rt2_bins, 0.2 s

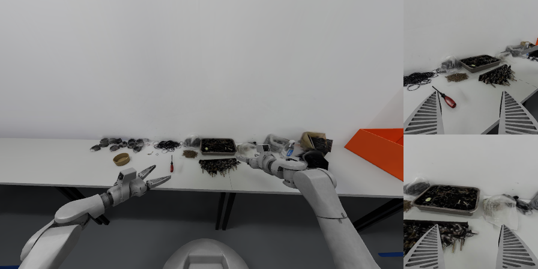R 597 -268 152, 83 12 -55, 14 -99 0, 119. L 475 252 152, 78 -54 -31, -57 -82 1, 119. Base. Camera 50 25 671, 84 0 -54, 0 -100 0

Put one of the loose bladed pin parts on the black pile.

0 128 128 128 128 128 128 2 128 128 128 128 128 128 2 135 131 128
